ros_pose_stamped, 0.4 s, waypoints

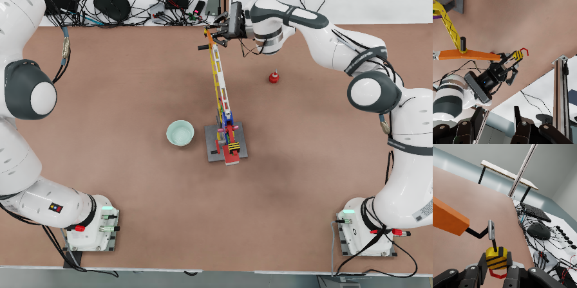R 715 78 246, 24 91 -32, 89 -8 44, 28. L 677 201 501, 13 -66 -74, 85 46 -27, 44. Camera -124 9 1060, 38 3 -93, 2 -100 -3
right_pose: {position: {x: 0.7151, y: 0.0776, z: 0.2461}, orientation: {x: -0.508, y: -0.635, z: -0.533, w: 0.234}}
right_gripper: {position: 0.0284}
left_pose: {position: {x: 0.6768, y: 0.2012, z: 0.5015}, orientation: {x: 0.437, y: 0.823, z: -0.282, w: 0.226}}
left_gripper: {position: 0.0438}

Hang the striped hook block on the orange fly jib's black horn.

right_pose: {position: {x: 0.7098, y: 0.0756, z: 0.2437}, orientation: {x: -0.509, y: -0.637, z: -0.530, w: 0.235}}
right_gripper: {position: 0.0000}
left_pose: {position: {x: 0.6776, y: 0.2013, z: 0.5014}, orientation: {x: 0.437, y: 0.824, z: -0.279, w: 0.228}}
left_gripper: {position: 0.0442}
